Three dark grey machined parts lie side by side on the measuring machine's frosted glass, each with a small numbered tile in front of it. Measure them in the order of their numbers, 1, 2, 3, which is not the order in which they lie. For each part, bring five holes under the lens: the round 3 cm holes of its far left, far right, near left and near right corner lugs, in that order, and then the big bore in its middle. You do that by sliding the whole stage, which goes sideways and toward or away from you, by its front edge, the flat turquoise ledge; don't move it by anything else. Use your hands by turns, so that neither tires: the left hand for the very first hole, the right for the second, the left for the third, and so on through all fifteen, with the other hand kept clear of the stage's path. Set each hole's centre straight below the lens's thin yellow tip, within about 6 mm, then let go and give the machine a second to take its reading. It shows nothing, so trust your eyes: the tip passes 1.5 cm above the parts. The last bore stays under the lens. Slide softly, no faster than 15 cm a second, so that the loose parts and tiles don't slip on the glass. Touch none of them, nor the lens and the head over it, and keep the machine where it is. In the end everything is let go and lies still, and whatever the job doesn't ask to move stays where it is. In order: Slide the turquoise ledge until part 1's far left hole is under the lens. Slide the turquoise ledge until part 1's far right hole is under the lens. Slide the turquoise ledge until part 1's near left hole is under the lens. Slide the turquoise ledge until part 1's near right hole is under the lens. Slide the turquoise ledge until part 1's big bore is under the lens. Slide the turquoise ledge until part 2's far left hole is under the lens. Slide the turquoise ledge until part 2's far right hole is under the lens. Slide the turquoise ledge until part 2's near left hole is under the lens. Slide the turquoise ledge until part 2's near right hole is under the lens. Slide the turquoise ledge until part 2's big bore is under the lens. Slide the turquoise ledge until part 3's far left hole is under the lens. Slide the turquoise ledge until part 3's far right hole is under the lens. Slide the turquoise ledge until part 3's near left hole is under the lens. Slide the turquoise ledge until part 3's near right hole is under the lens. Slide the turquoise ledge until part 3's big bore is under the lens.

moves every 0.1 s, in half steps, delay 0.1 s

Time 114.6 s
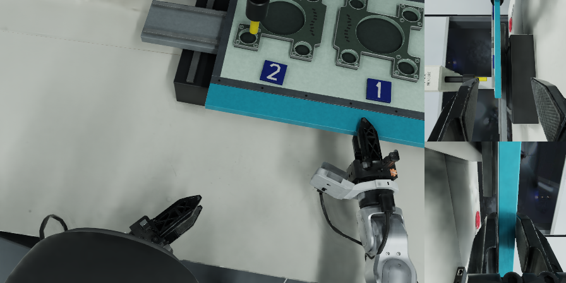C566 R558640317498503600503400503014e548636227 L494639286577499563502600500046e419639233

R506496501
hold
hold
hold
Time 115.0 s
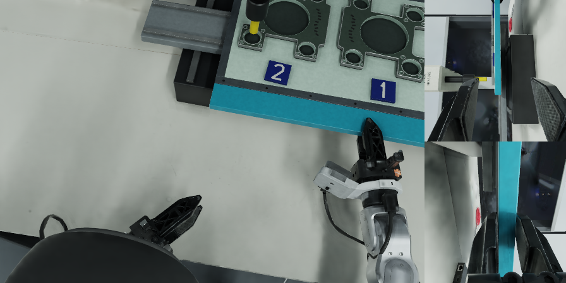C566 R559640317500503600503400503014e549636227 L494639286577499563502600500046e419639233

R496498501
R496498501
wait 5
R498498500500500500533 L503498516
R498498500500500500533 L507498531500496500500
R486500493500496500523 L512500557500492500500
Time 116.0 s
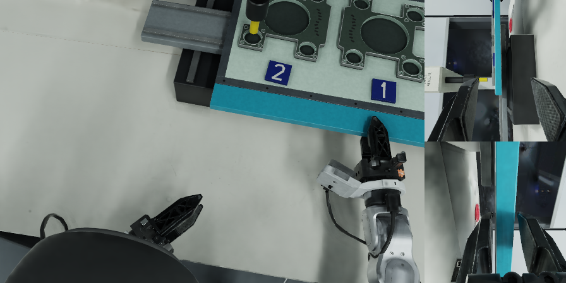C566 R561639317504502600502400502040e549636227 L495638288577499563501600501046e420640235

R478504484498494500505 L513502573498488500500
R482506483 L508504560498490500500
R479506480 L507504562498488500500
R476506472 L511502571498488500500
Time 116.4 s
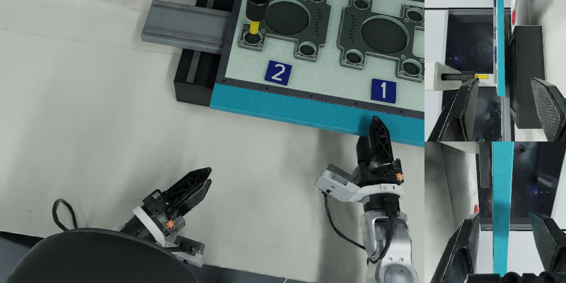C566 R559639315501502600502400502045e548637224 L498638298574499567501600501046e426644242

R476506472 L513500573500488500500
R464502473 L509504574498486502500
R451504473 L511502580498486502500
R451504473 L510500576498486500500
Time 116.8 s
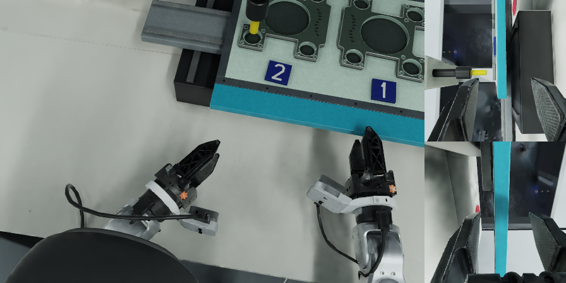C566 R554639310502502600503400502045e545638220 L501638310570498572501600501046e432645250

R444502479 L508502576498486500500
R435506483 L509500580498486500500
R436508485 L507498574500486500500
R444508487 L503498565500488498500
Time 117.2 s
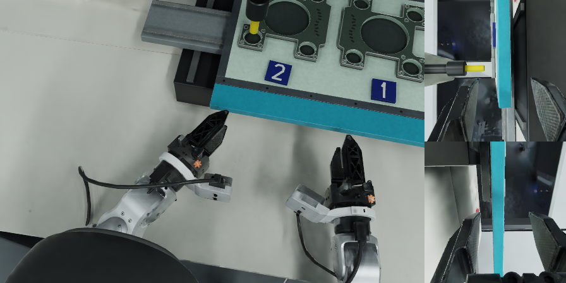C566 R545638307502501600503400501045e541640216 L504638322565500576500600500046e438645258

R453510489498496498500 L500498547500490498500
R460510492498494498500 L498494537502494498500
R466510493496496499500 L497490525502496498491
R470512492 L498486519502496498491
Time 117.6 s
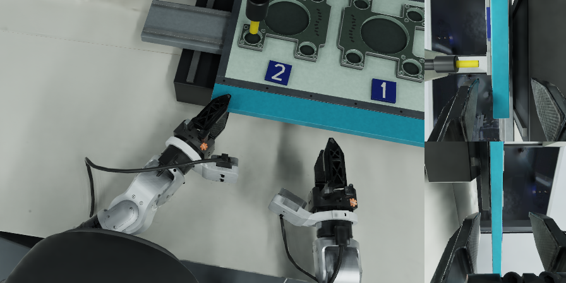C566 R540638306502501600502400501045e538642214 L504640328562501579500600499042e441645261

R474512491 L499486513504498497465
R476512491 L498486511504498497470
R480510492 L498486509504498497484
R483510495 L498494509500498500494
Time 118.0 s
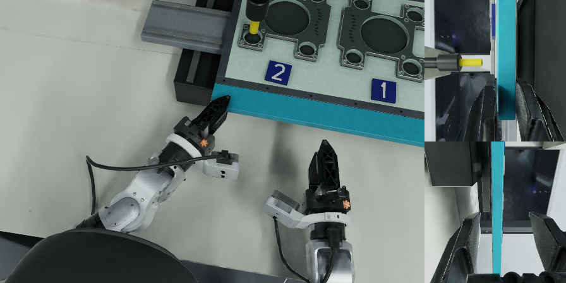C566 R539638305502501600502400501045e537642214 L504639329562498579501600501014e442644262

R485510495 L486494511500498500494
R485510497 L476494513500498500494
R485510497 L456492515
R485512497 L437494521
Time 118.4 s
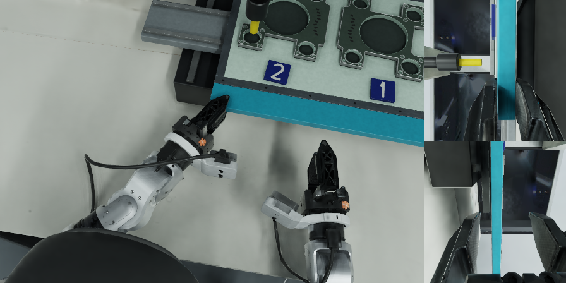C566 R538638305502502600502400502045e537642214 L503639329563499578502600500014e439644262

R489508496 L425494524
R493504497 L427494523
R496502499 L445494520
L451494520
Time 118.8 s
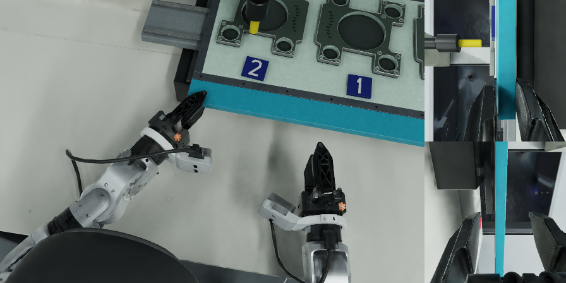C566 R537639305501503600502400503045e537642213 L493639331564499577501600500014e433642261

L453494520500494500490
L453494520500494500490
L457494519502494502490
L463494518502492500490
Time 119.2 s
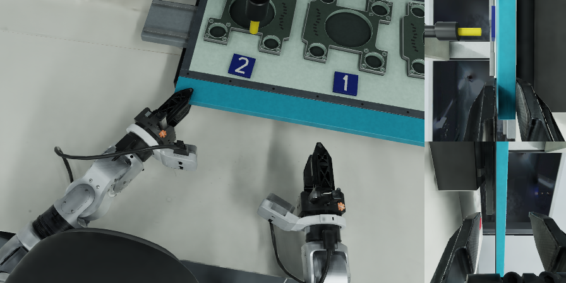C566 R537639305501503600502400503045e537642213 L489639332564499577502600499014e429641261

L465496518502492502490
L465494518502492500490
L463494518502492502490
L467496517502492502490
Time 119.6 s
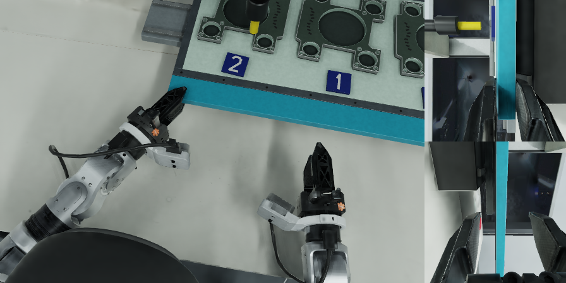C566 R537639305501503600502400503045e537642213 L486639333564499577502600500014e428640261

L469496517502492502490
L469496517502492500490
L471494516502492500490
L475496516500492502490
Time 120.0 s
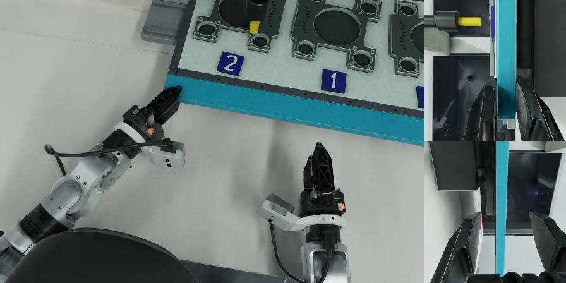C566 R537639305501503600502400503045e537642213 L484639333564499577502600500014e427640260

L479496515500492502490
L479496515500492502490
L479494515502492500490
L479494515502492500490
L481494514502492500490
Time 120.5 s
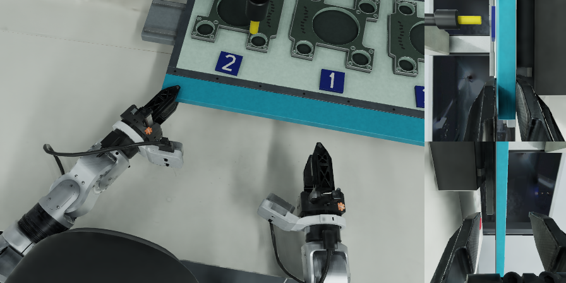C566 R537639305501503600502400503045e537642213 L484639333564499577501600500014e426640260

L482496512500492502490
L486496511500494500490
L489496508
L493496506
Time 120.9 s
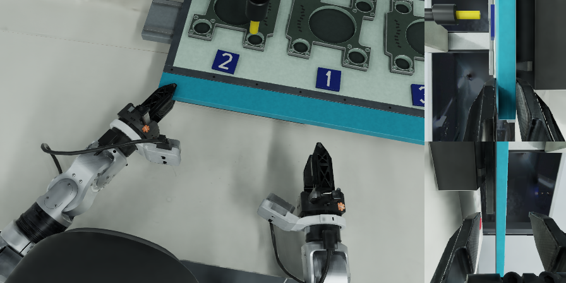C566 R537639305501503600502400503045e537642213 L482639334562500578501600499014e426640260

L498496502
hold
hold
hold
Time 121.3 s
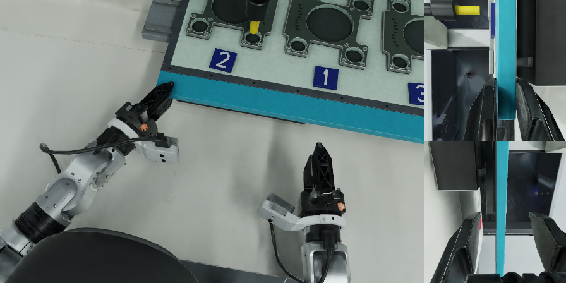C566 R537639305501503600502400503045e537643215 L482639335562500579501600499014e426639261

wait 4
R503500516 L502498500502500500533
R507498533 L502498500502500500533
R510500557 L514504479500508500524
R513502571 L519510465498510502505
R511506551 L513506473498508500500
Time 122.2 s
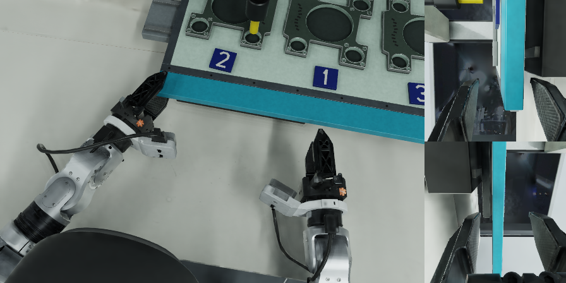C566 R538638314501501600501400501045e538643221 L480638335559499581502600500046e425640260

R510508539 L511504463
R508506537 L508508451
R505498536 L514504432
R504500528 L520502422
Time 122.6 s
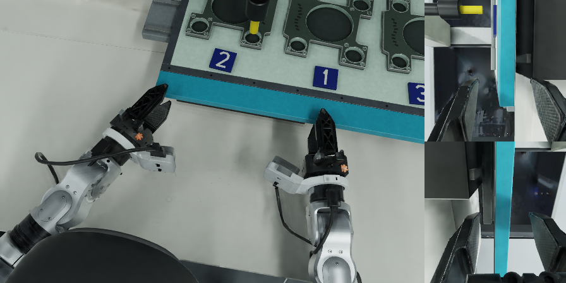C566 R540640320501503600501400503045e539643228 L480638328560499580501600500046e424641254

R503498516 L531500414
R501496512 L537500413502502500500
R499494506 L530498439
R499490506502498502491 L529500445
